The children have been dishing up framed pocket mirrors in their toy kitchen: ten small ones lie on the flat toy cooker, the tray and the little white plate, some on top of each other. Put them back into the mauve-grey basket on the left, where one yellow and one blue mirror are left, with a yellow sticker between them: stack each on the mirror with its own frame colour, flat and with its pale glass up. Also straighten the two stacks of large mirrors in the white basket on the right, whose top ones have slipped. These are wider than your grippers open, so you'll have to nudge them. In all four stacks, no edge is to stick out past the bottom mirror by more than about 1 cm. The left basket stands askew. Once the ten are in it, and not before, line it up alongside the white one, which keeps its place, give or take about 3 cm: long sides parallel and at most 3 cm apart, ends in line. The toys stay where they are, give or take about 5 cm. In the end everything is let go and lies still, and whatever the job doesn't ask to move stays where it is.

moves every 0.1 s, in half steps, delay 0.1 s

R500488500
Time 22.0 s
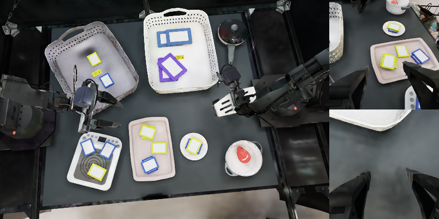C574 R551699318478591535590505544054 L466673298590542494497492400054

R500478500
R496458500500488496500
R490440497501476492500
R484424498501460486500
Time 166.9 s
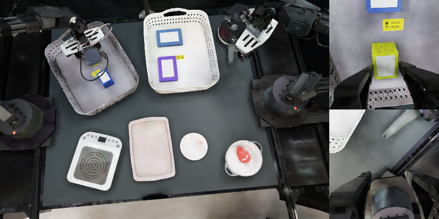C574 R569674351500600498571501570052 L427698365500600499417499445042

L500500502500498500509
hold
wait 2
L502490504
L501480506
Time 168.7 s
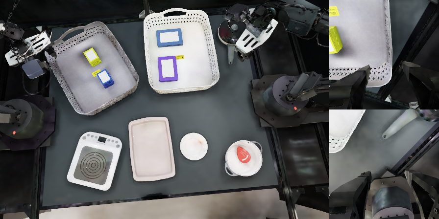C574 R569674351500600498571501570052 L394683351513599508415516450052

L498508496
L498508496
L498508496
L498506498
L498506498
L500504498
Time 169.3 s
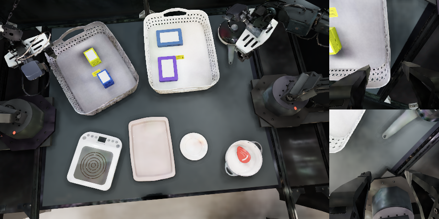C574 R569674351500600498571501570052 L394684350514599508415516450052

hold
hold
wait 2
L500520500500498500485
L502536502500498500485
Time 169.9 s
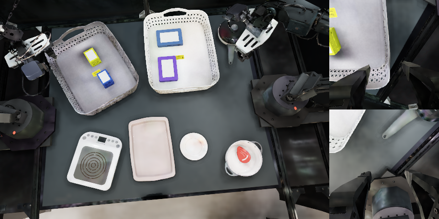C574 R569674351500600498571501570052 L394685350514599507415516450049

L504552504500498500491
L506560505
L506546503502498500500
L506532501
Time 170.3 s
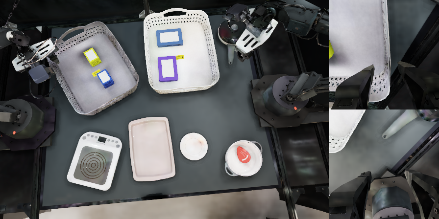C574 R569674351500600498571501570052 L394694351514599507416515449038

L506514501
L506506501
L504500498
hold
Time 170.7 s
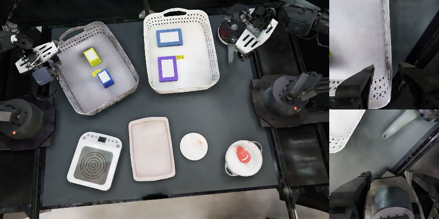C574 R569674351500600498571501570052 L394696351513599508416515449038

hold
hold
hold
hold
hold
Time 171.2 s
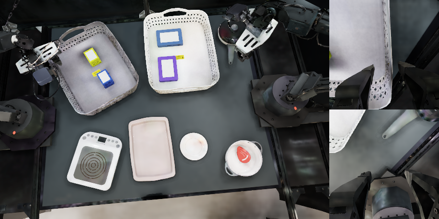C574 R569674351500600498571501570052 L395696351513599508416515449038

L500500500500500500462
L500500500500500500462
L500500500500500500476
hold
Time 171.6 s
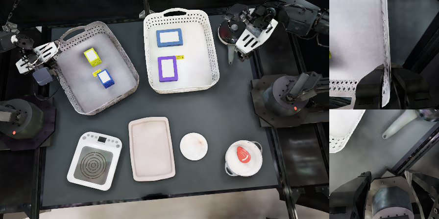C574 R569674351500600498571501570052 L395696351513599508416516449003

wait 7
L502500504500502500497
L505500509500504500497
L512498519500508500497
L518496526500512500497
L525496537500518498497
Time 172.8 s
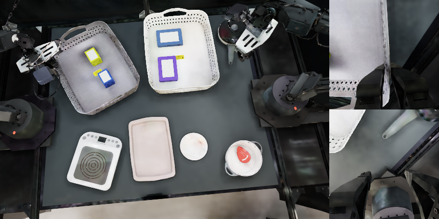C574 R569674351500600498571501570052 L395696352514599507415515450003

L528496541500520498497
L534494545500524500497
L536496546500524500497
L538498546502526500497
